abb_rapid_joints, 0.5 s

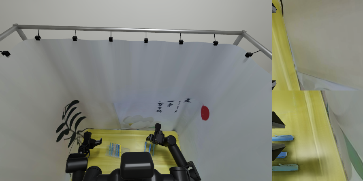R joints -9 -31 17 -110 -124 49 -81, 375 -144 101, 22 27 -94, -21 -92 -31, 29. L joints 25 19 30 -151 15 68 -30, 363 325 220, 79 -23 -57, -28 -96 0, 107. Camera -53 22 1297, 66 -3 -75, -1 -100 3
T_ROB_R: MoveAbsJ [-9.2,-31.2,17.3,-109.9,-124.4,49.2,-81.4], vmax, fine, tool0;
T_ROB_R: g_MoveTo 29.4;
T_ROB_L: MoveAbsJ [24.7,18.8,30.0,-151.3,15.1,68.5,-30.0], vmax, fine, tool0;
T_ROB_L: g_MoveTo 106.6;

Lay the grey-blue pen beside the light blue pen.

Stop;
